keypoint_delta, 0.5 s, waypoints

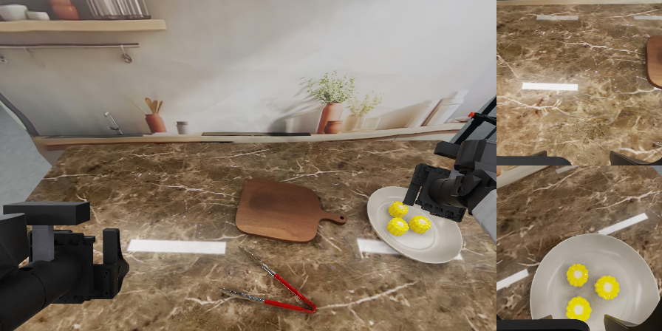R 439 489 314, 31 76 58, 89 0 -46, 60. L -258 421 138, 0 71 70, 100 0 0, 74. Camera 625, 0 73 69, 100 0 0

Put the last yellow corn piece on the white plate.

R497493496495501502503502498 L500500500505500500496500500
